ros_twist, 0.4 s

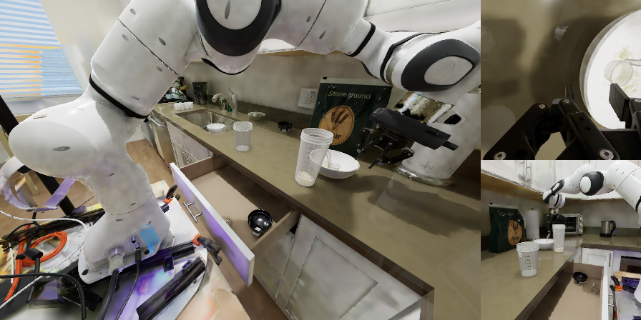R 634 -352 596, 2 28 -96, 1 96 28, 42. Camera 35 -418 855, 55 66 -51, 77 -64 0

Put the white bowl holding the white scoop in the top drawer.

twist: {linear: {x: 0.001, y: 0.001, z: -0.001}, angular: {x: 0.00, y: 0.00, z: -0.01}}
gripper: {position: 0.042}
